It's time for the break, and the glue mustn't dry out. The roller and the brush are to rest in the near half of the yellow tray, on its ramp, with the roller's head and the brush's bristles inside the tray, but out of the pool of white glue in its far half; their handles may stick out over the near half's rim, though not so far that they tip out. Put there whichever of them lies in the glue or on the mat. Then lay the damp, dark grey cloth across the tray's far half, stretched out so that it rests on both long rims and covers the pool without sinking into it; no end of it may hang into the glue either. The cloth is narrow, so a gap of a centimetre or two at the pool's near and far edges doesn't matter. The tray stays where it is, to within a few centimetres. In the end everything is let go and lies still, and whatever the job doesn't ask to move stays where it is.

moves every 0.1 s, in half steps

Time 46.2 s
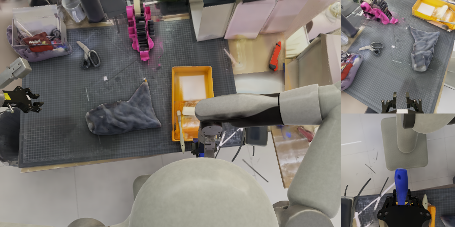C575 R531750277500596471400500500034e597643293 L392720322536590524555500416024e386643231

R501502494498500500512
R500502496
R500502496
hold
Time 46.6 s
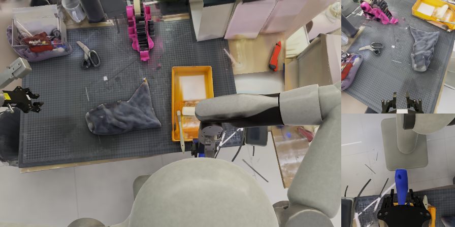C575 R531750277500595470400500500041e597643292 L392720322536590524555500416024e386643231

hold
R500492502
R499484506
R499476510
R501472512
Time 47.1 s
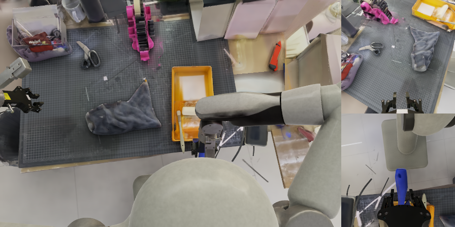C575 R531747277501595469400500500041e598642292 L392720322536590524555500416024e386643231

R499470512
R499470512
R499470512
R499482508e499478494
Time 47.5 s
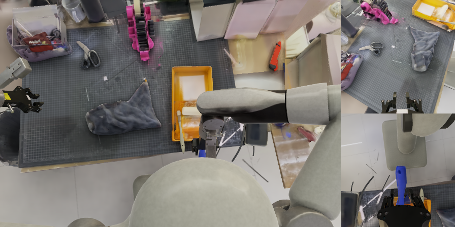C575 R531742279500595469400500500041e599639291 L392720322536590524555500416024e386643231

R500494504e496484498
hold
hold
hold
R496498498500504500500e500496498
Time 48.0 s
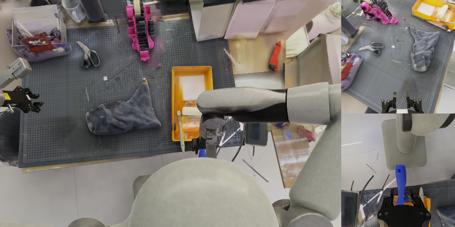C575 R531741280500595470400500501041e599638290 L392720322536590524555500416024e386643231

R486494495496520502500e506496497
R475490492491540505500e513496493
R468488495491554505500e519496488
R470486501490564503500e523494486
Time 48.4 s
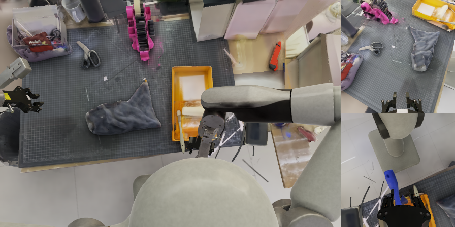C575 R525739278486593466406498533041e601637289 L392720322536590524555500416024e386643231

R473486510488572501500e526494484
R482488518488574495500e526496484
R494490520487570491500e526496484
R506494519487562489500e524496484
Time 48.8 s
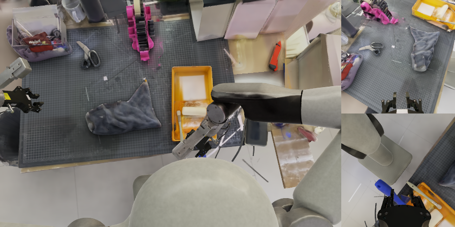C575 R521737281473591468435507576041e605636286 L392720322536590524555500416024e386643231

R512498517489554487500e521496486
R515500511493540489500e517498488
R512500505497522494500e511498491
R506498501498508498500e504500496
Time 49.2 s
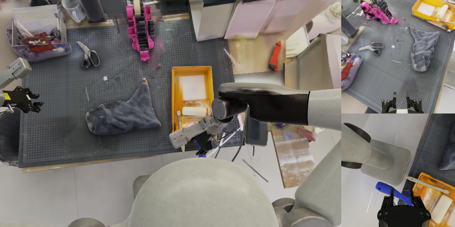C575 R523737283471591471457515589041e608636284 L392720322536590524555500416024e386643231

hold
hold
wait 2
R496500502e498500502
R483502508502506502500e493504505
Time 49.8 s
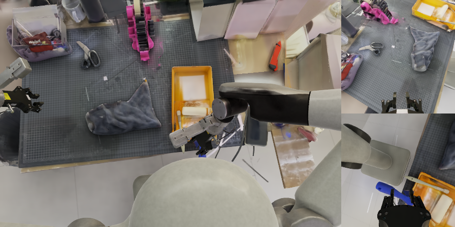C575 R523737283470591471458514590041e608636284 L392720322536590524555500416024e386643231

R466504521503512506500e489508509
R451506528503518508500e485512515
R441506535505524509500e478514518
R432508542505528511500e474518522
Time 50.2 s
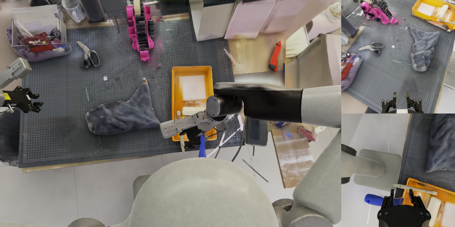C575 R512737290460590480472509596041e605638287 L392720322536590524555500416024e386643231

R427510545505530511500e470524525
R429512550505534507500e466528525
R431514550506536505500e463530527
R437516548506536505500e462534525
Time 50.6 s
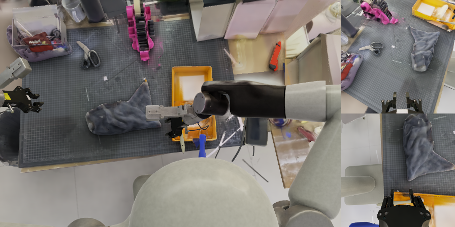C575 R498739302453588497499503600041e598643292 L392720322536590524555500416024e386643231

R446520543502536500500e462538523
R454524538500536496500e460540522
R459526530500534496500e458542520
R468526519499532494500e460542516
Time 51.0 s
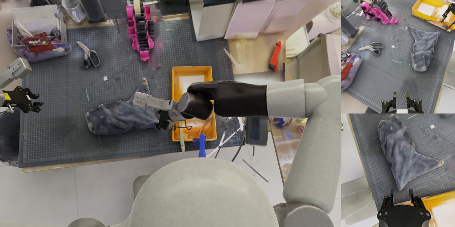C575 R489744311456589511526501597041e590651296 L392720322536590524555500416024e386643231

R477528510497530490500e460542514
R482528502495524487500e461540510
R486526495495520487500e465538509
R491522491495518489500e469534505
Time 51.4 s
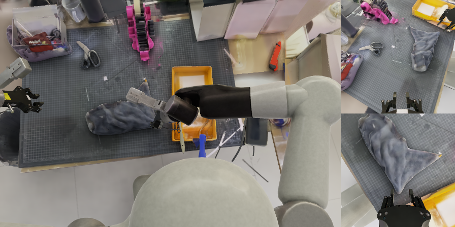C575 R487749312467593516544500590041e583658298 L392720322536590524555500416024e386643231

R493520487493514489500e476530504
R495516489495510491500e478526502
R495512489497508494500e484520501
R497508492496504496500e490512501
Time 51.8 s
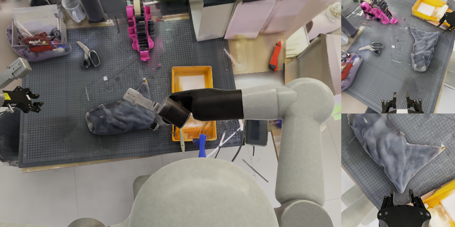C575 R487751310474595515550500586041e579663299 L392720322536590524555500416024e386643231

R496502496e496506500
hold
hold
hold
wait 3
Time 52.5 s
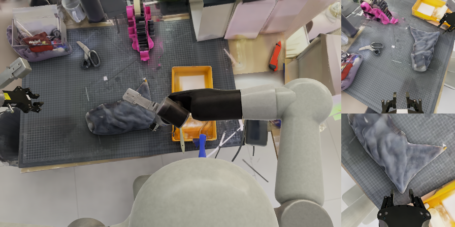C575 R487752310475596515550500586041e579663299 L392720322536590524555500416024e386643231

R496506500500500500528
R496510502498500498528
R492518503497500494518
R489524505497500492500
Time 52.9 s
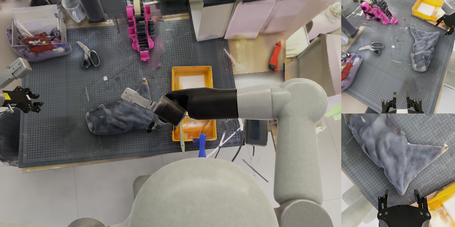C575 R485754311477596513551500586068e576664299 L392720322536590524555500416024e386643231

R492520501
R494520501496500496500
R492524503495500491500
R494518501497500494500
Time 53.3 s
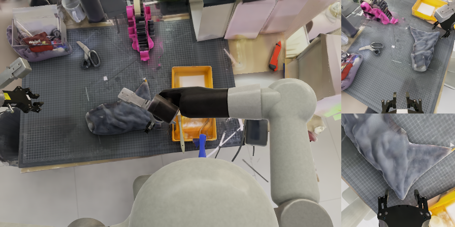C575 R484758311481598511551500586069e571666299 L392720322536590524555500416024e386643231

R494518499
R496522504
R496516502
R498514500e486498501
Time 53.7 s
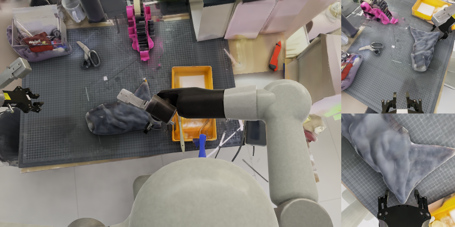C575 R483761311482598510551501586069e568668299 L392720322536590524555500416024e386643231

R498518502e486500501
R499512506
R497510506
R498514502
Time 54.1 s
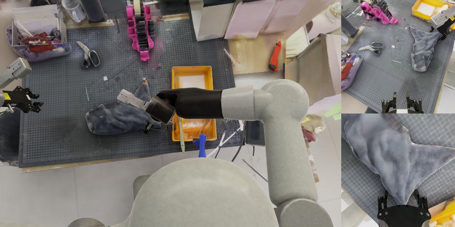C575 R483764312482598510551500586069e567668299 L392720322536590524555500416024e386643231

R498516502
R498510500500500498460
R500506500500500498460
R501504494498500500460
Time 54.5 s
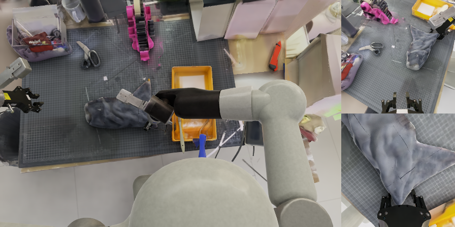C575 R482765313482598511551499586051e566668299 L392720322536590524555500416024e386643231

R503506492498500500460
R503506492498500500460
R503506492498500500460
R503494492
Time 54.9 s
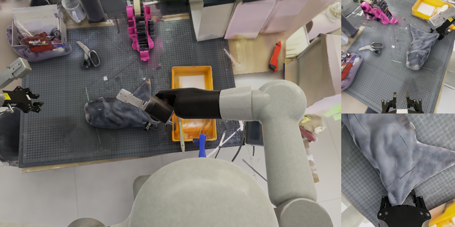C575 R482765313482598511551500586051e566668299 L392720322536590524555500416024e386643231

R503482492
R500472496
R499466506
R499474508
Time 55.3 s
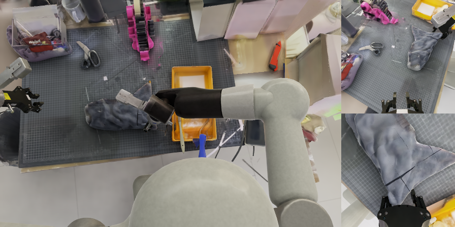C575 R482761311483598509551501586050e567666299 L392720322536590524555500416024e386643231

R499486508
R499494506
R499496506
R499496506
R499496506
R500496504
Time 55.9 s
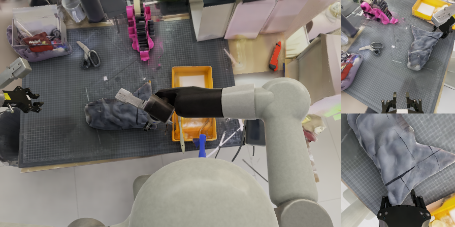C575 R482760311482598510551501586050e567665299 L392720322536590524555500416024e386643231

R502498504
R502498502
hold
hold
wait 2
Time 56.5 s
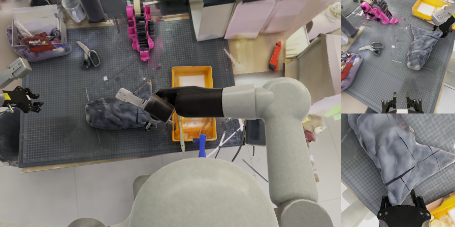C575 R482759312482598510551500586050e567665299 L392720322536590524555500416024e386643231

R498488500
R494476499498500504490
R492470497495500506490
R494472497496500504490
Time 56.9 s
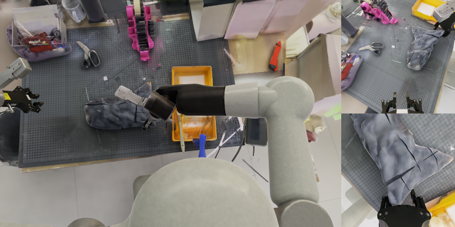C575 R481755312480598508551503586050e569663299 L392720322536590524555500416024e386643231

R496480498
R496480500498500504490
R494476497495500506490
R494470497495500506490
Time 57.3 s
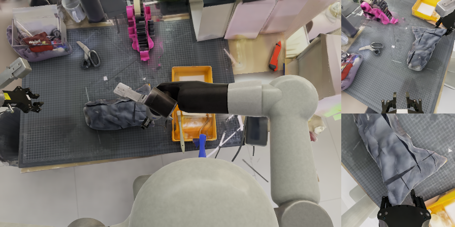C575 R480750311478597506551506586050e570661299 L392720322536590524555500416024e386643231

R494470497495500506490
R492470497495500506490
R492472497e502474500
R492472497498498504490e502472500
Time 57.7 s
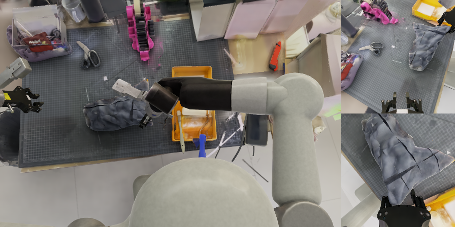C575 R479744311474597503550511586049e571658300 L392720322536590524555500416024e386643231

R494470499498498504490
R498484498
R496484500500500504490
R492478497
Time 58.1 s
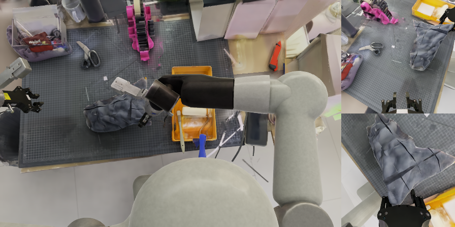C575 R478740310472596502550512586049e572655299 L392720322536590524555500416024e386643231

R490470497502498504490
R490470497
R490472497500498504490e498474498
R490472497502498504490
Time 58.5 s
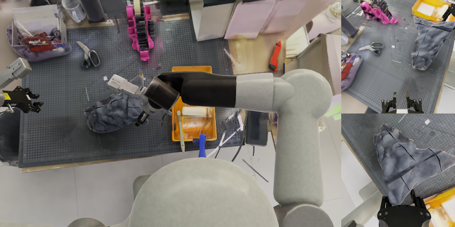C575 R476734310469595503548513587049e572651299 L392720322536590524555500416024e386643231

R492472499502498502490
R490474497502498504490
R488472497
R490472497500498504490
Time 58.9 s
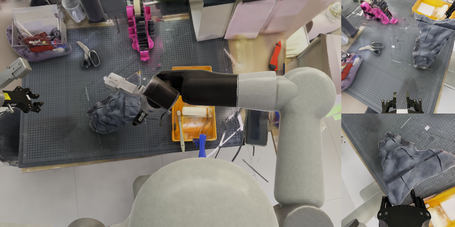C575 R474729309467594503547514587049e572648299 L392720322536590524555500416024e386643231

R488472499502496504490
R488472499e498476496
R490472497502498504490e498472496
R490472499502496504490
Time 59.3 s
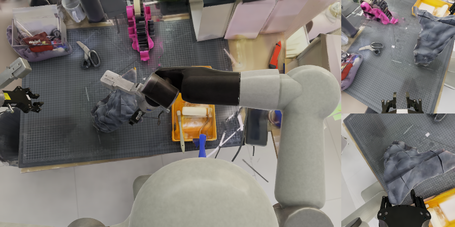C575 R472723309464593503544514589049e572644298 L392720322536590524555500416024e386643231

R490474499502496504490
R490472501
R490472501500498504490
R488472501500496504490
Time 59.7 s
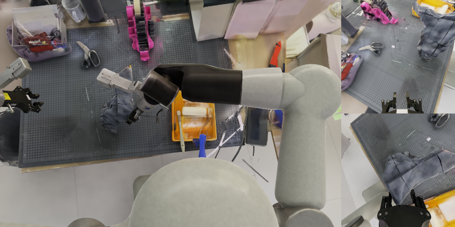C575 R470717308462592502542515590049e572642298 L392720322536590524555500416024e386643231

R488472503500498504490e496478496
R486472503499498506490e497474494
R488472503
R490474503502498504490
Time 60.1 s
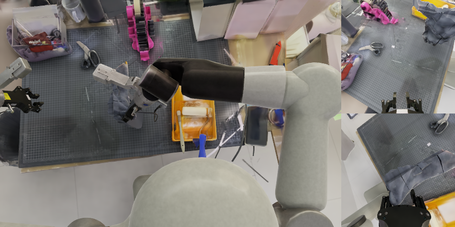C575 R468712309459591501540517590049e572638297 L392720322536590524555500416024e386643231

R488474501500496504490
R488472501500496504490
R492482503
R496494500e496486496
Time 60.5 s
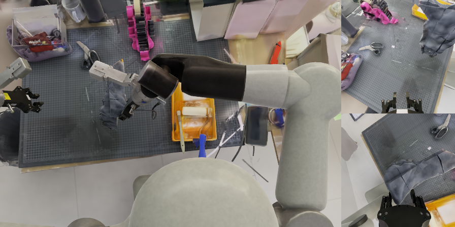C575 R466707309457590500538518591049e572637297 L392720322536590524555500416024e386643231

Re496488496
hold
hold
hold
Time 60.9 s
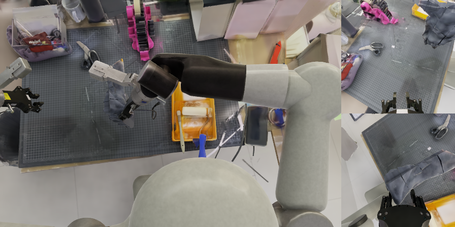C575 R466707309457590501538517591049e572636296 L392720322536590524555500416024e386643231

hold
hold
hold
hold
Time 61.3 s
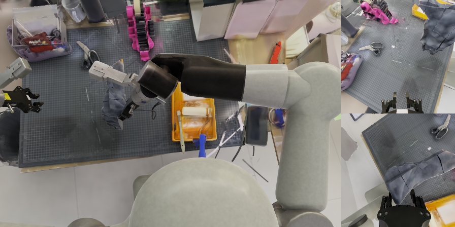C575 R466707309457590501538517591049e572636296 L392720322536590524555500416024e386643231

hold
hold
hold
hold
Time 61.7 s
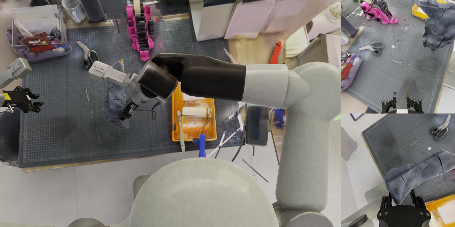C575 R466707309457590501538518591049e572636296 L392720322536590524555500416024e386643231

hold
hold
hold
hold
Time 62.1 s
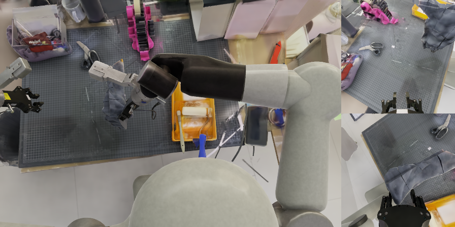C575 R466707309457590501538518591049e573636296 L392720322536590524555500416024e386643231

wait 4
R511498515500502502490e512500499
R543490552503504506490e545496496
R588482595507510509490e585494488
R624478610505512509490e609494478
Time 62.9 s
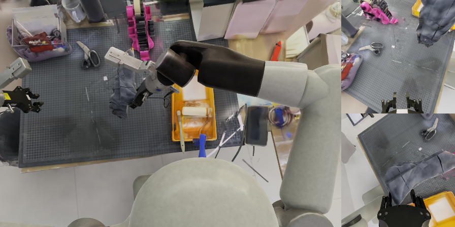C575 R477705321452588504539517590048e582635294 L392720322536590524555500416024e386643231

R639480599505512509490e611498468
R629486576504512504490e598502467
R588494544502508502490e563504476
R539498516e527502488
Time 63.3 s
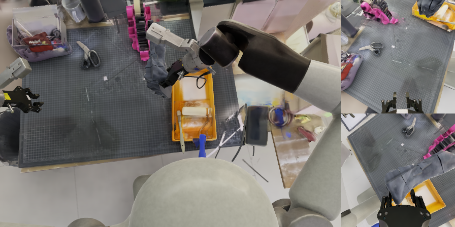C575 R498703334450586509544517588048e599635289 L392720322536590524555500416024e386643231

R510500501
hold
hold
hold
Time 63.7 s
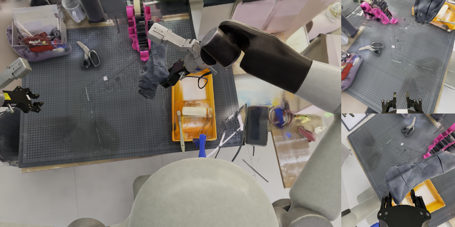C575 R499703334450586509544517588048e599635289 L392720322536590524555500416024e386643231

hold
hold
hold
hold
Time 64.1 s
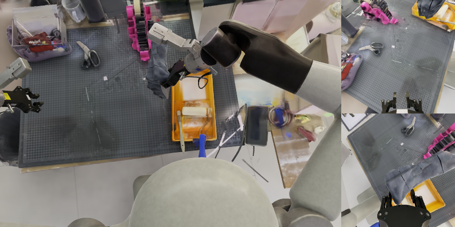C575 R499703334450586509544517588048e599635289 L392720322536590524555500416024e386643231

hold
hold
hold
hold
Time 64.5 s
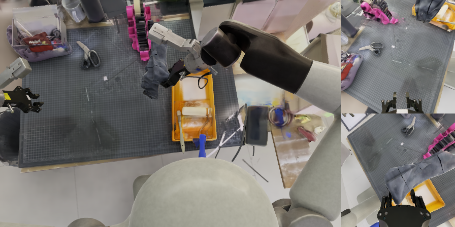C575 R499703334450586509544517588048e599635289 L392720322536590524555500416024e386643231

hold
hold
hold
hold
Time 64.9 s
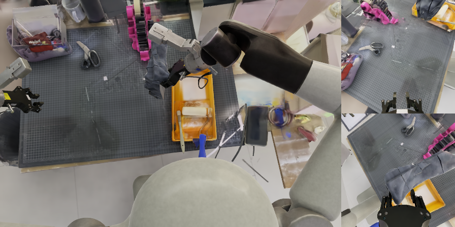C575 R499703334450586509544517588048e599635289 L392720322536590524555500416024e386643231

hold
hold
hold
hold
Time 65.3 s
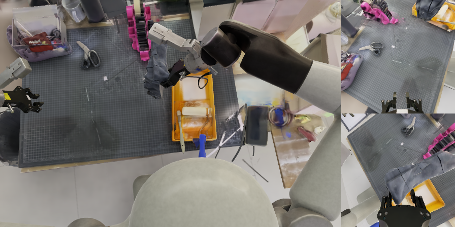C575 R499703334450586509544517588048e599635289 L392720322536590524555500416024e386643231

hold
R500512500
R502524500
R504524498
R508526499e498492498
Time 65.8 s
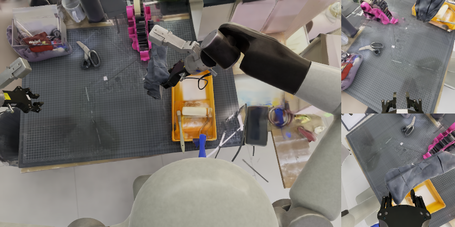C575 R499706334450586509544516588048e600636289 L392720322536590524555500416024e386643231

R508528499e498490498
R512530497
R508530497
R510532497
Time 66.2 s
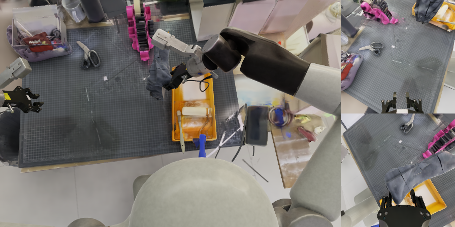C575 R501711335450586510544516588048e600636289 L392720322536590524555500416024e386643231

R510534497496502500490
R512534497
R508524497e498498500
R516516498e502494496
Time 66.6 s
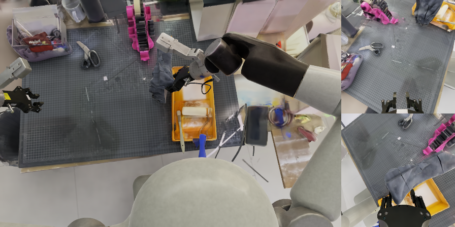C575 R503716334450586509545517588048e601637289 L392720322536590524555500416024e386643231

R524510498498500496490
R530508501
R530508499
R530510501500500498490
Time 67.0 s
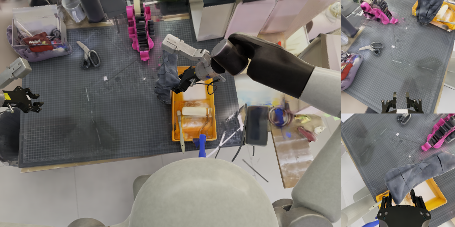C575 R508717335451587509545516588048e604637287 L392720322536590524555500416024e386643231

R530510501
R530508499500500496490
R522506498
R522508498
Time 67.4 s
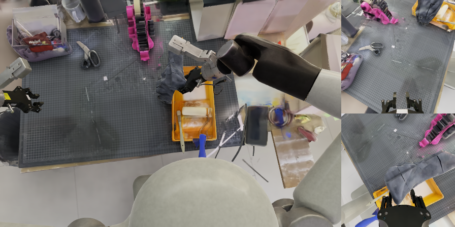C575 R513719335453588509545515588048e607637286 L392720322536590524555500416024e386643231

R526510500
R530510501498502498490
R530508501500502496490
R530510499
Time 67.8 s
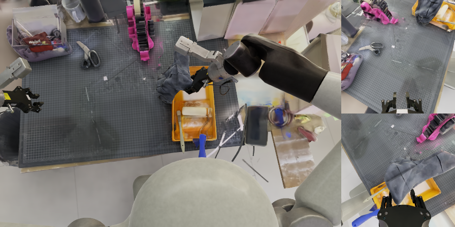C575 R519720335454588510546514588048e610637284 L392720322536590524555500416024e386643231

R530510499
R530510499500500498490
R524508500
R522510500
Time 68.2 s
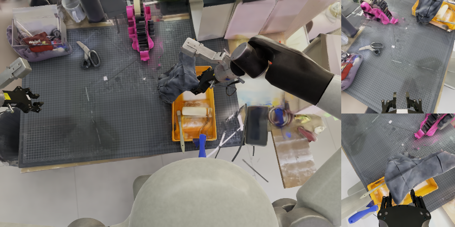C575 R524722335455589510546513588048e613638282 L392720322536590524555500416024e386643231

R524512500500500498490
R528514499
R528514499502502498490
R528514499
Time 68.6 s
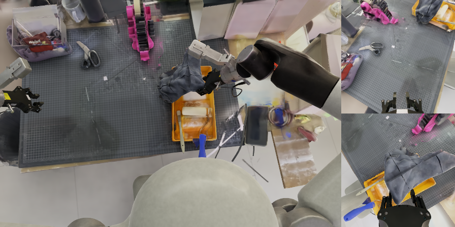C575 R529724335456589512547511588048e615639280 L392720322536590524555500416024e386643231

R528514499500500498490
R528514501500500496490
R520512500
R518514498
